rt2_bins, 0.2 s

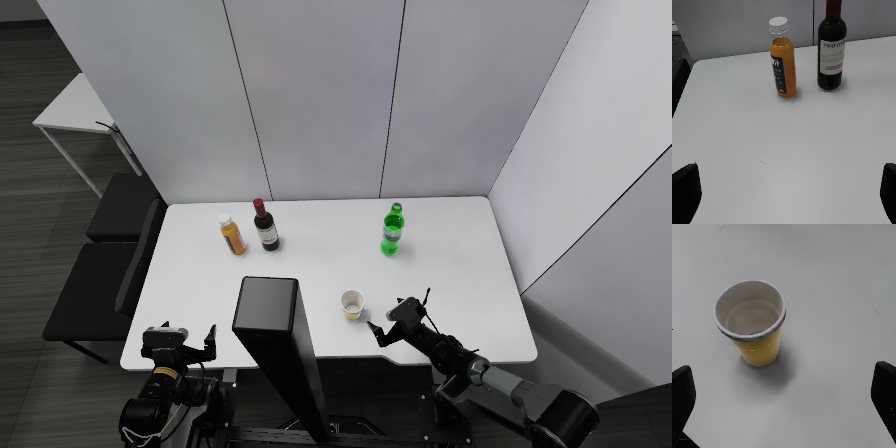R 195 -154 146, 64 51 -58, 60 -80 -3, 100. L 113 312 273, 87 1 -49, -4 -99 -10, 100. Camera -171 -41 1096, 57 2 -82, 0 -100 -2

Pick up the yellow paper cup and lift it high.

0 132 142 117 126 126 136 0 128 128 128 128 128 128 0
